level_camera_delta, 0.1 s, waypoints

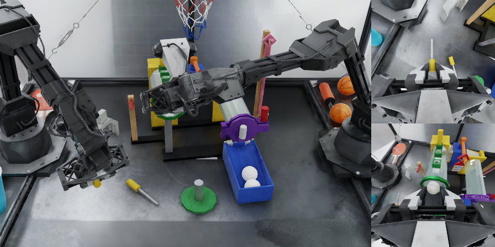R -40 508 781, -22 64 74, 96 2 27, 38. L -215 644 661, -18 88 43, 88 -5 48, 16. Camera 729, 0 59 81, 100 0 0

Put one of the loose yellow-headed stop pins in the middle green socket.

R500505507499499498493 L514471533489488487484
